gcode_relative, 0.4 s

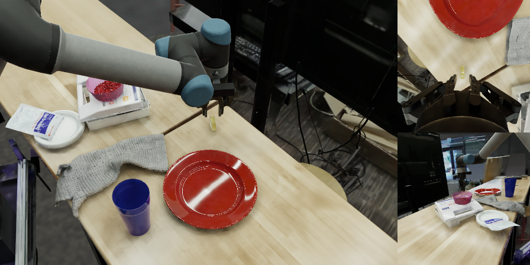R 707 142 75, 0 0 -100, -98 20 0, 36. Camera 418 -665 924, 19 64 -74, 96 -29 0

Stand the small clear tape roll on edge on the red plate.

G91 G1 X0.2 Y-0.4 Z0.4 A0.0 B0.0 C0.0 S36.2
